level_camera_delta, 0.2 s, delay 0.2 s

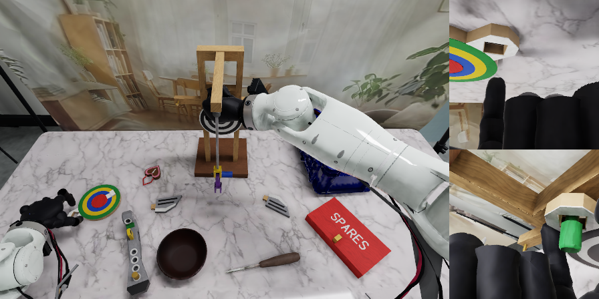R -13 393 559, 0 33 94, 100 -1 0, 36, tips -21 -132 200, -7 -173 193, -30 -138 94, -13 -137 83, 2 -129 80. L -459 671 355, 38 87 32, -65 0 76, 51, tips -47 135 191, -34 190 187, -29 139 86, -18 136 76, 1 131 70. Camera 708, 0 73 68, 100 0 0

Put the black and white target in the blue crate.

R500496501500500501464t500500500i500500500 L500500500500500500503t500500500i500500500
